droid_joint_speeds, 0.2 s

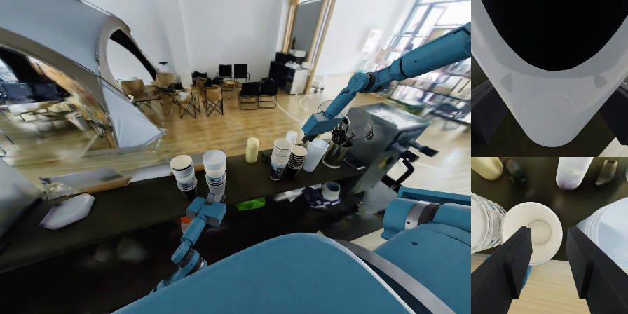R joints 52 47 86 85 -32 33 -9, 486 -592 238, 34 1 -94, -5 -100 -3, 29. L joints -88 -109 151 -85 49 33 -40, 498 -124 36, 74 -63 -25, -65 -76 1, 63. Torso joints 418. Base. Head -23 40. Camera 54 -24 645, 70 -31 -64, -39 -92 1

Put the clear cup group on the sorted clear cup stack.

[0.11, 0.34, 0.14, 0.13, 0.10, 0.11, 0.19, 0.59, 0.00, 0.00, 0.00, 0.00, 0.00, 0.00, 0.00, 0.17, 0.000, 0.000, 0.000, 0.00, 0.00, 0.00]
